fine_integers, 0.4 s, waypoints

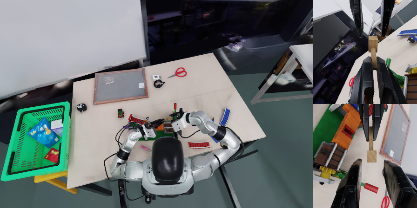R 273 -32 232, 35 67 -65, 63 35 70, 28. L 269 17 208, 44 -89 8, -62 -36 -70, 5. Camera -153 31 1095, 51 2 -86, -1 -100 -2
27268,-3183,23224,12074,25585,12930,2805,26863,1704,20825,11642,-16051,21100,540

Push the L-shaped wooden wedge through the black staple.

27439,-2212,22499,11823,25674,12924,2788,26849,1706,20828,11651,-16053,21080,0
